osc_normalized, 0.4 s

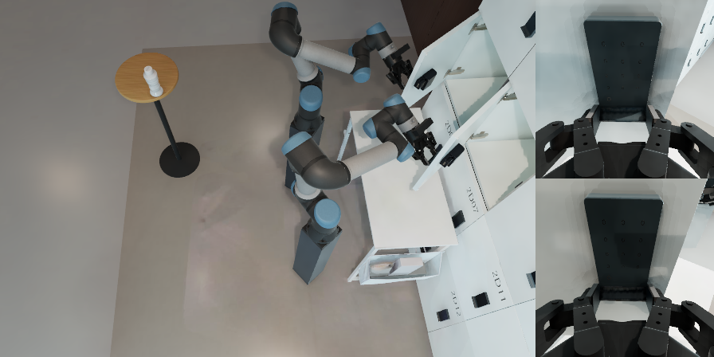R -416 -229 395, -51 70 -50, 81 59 0, 50. L -424 166 395, -55 67 -50, 78 63 0, 49. Camera 301 950 1838, -3 -45 -89, -100 7 0

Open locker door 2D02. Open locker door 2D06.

[0.068, -0.126, 0.000, -0.003, 0.002, -0.117, 0.78, 0.066, -0.114, 0.000, 0.000, 0.000, -0.112, 0.79]
